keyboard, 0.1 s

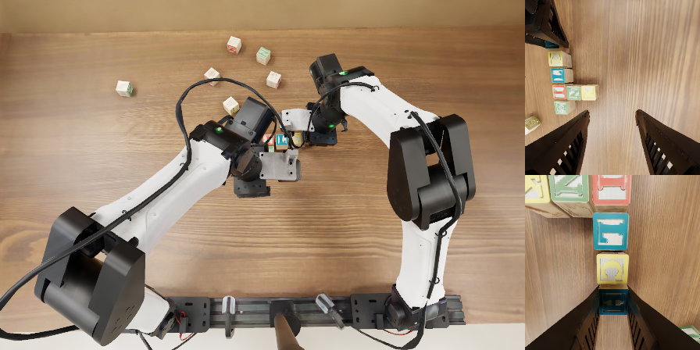R 109 765 343, -24 97 -1, -4 1 100, 29. L -6 688 217, 30 95 8, 4 8 -100, 57. Camera 786, -1 95 31, 100 1 0

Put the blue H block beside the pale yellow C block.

R> x6
